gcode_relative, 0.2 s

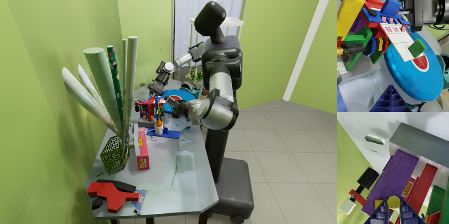R 432 -48 137, 34 72 -61, -87 -2 -50, 15. L 237 88 195, 57 -71 -42, -40 -68 61, 0. Camera 58 1124 886, 17 -81 -57, -98 -20 0

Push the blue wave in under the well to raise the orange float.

T1 G91 G1 X2.0 Y0.0 Z-3.6 A0.0 B0.0 C0.0 S0.0
